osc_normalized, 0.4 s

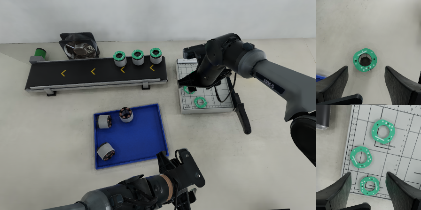R 430 -138 47, 16 4 -99, 21 -98 0, 53. L 146 -70 30, 20 -53 -82, -93 -37 1, 57. Camera 89 9 589, 46 -2 -89, -4 -100 0

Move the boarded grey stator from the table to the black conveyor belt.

[0.208, -0.036, -0.007, -0.005, -0.028, 0.053, -0.06, -0.003, 0.000, -0.003, 0.012, -0.004, -0.005, -0.16]
